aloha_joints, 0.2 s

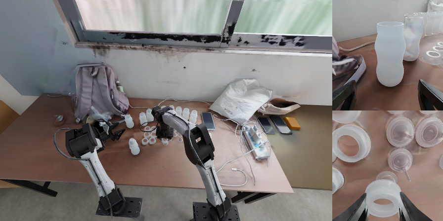R joints 36 131 112 -71 0 38, 356 33 50, 0 0 -100, -3 -100 0, 38. L joints 36 131 55 54 77 22, 431 343 48, 75 -66 -9, -66 -75 0, 73. Camera -87 -3 799, 67 4 -74, 6 -100 0
[0.631, 2.295, 0.961, 0.940, 1.338, 0.381, 0.75, 0.635, 2.284, 1.947, -1.238, 0.000, 0.669, 0.38]

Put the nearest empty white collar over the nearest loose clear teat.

[0.631, 2.295, 0.961, 0.940, 1.338, 0.381, 0.76, 0.632, 2.303, 1.902, -1.193, -0.001, 0.657, 0.33]
